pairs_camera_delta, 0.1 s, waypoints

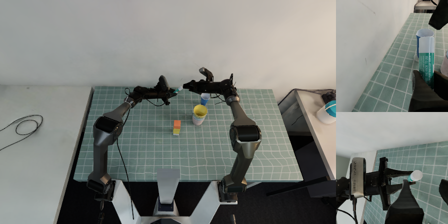R 108 -131 999, -73 -8 67, 65 19 73, 46. L 34 -107 1052, 82 -7 56, 34 85 -40, 18. Camera 1022, 0 -51 -86

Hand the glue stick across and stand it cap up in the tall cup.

R: position x=-17 y=-1 z=+15 rotation rx=-0.3 ry=-0.2 rz=+0.2 grip=-1 | L: position x=+0 y=+0 z=+0 rotation rx=+0.0 ry=-0.3 rz=+0.1 grip=-14
